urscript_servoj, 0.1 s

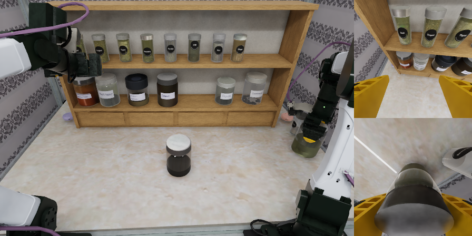R joints -30 110 86 -67 0 -77, 307 -482 82, -3 0 -100, 73 -68 -2, 78. L joints -6 67 66 -28 -12 -7, 373 283 307, 87 9 -48, 9 -100 -1, 92. Camera -229 12 530, 82 -3 -57, -4 -100 0
servoj([-0.5319, 1.9239, 1.4945, -1.1660, 0.0033, -1.3356]) # right
rq_move(40) # right
servoj([-0.1010, 1.1752, 1.1604, -0.4901, -0.2112, -0.1196]) # left
rq_move(3) # left

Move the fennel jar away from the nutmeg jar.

servoj([-0.5044, 1.8554, 1.5689, -1.2940, -0.0096, -1.0401]) # right
rq_move(153) # right
rq_move(0) # left
